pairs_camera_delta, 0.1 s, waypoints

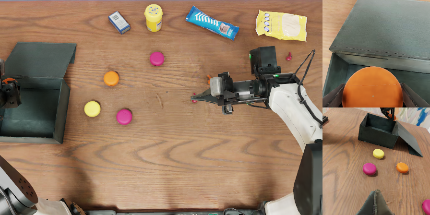R 89 -26 772, -96 9 27, -6 -99 10, 0. L -435 -59 861, -6 -38 92, 100 -8 3, 49. Camera 906, 1 -33 -94

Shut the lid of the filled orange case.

R: position x=+0 y=+0 z=+0 | L: position x=-2 y=+4 z=+4 rotation rx=-0.5 ry=+0.5 rz=-0.6 grip=-11
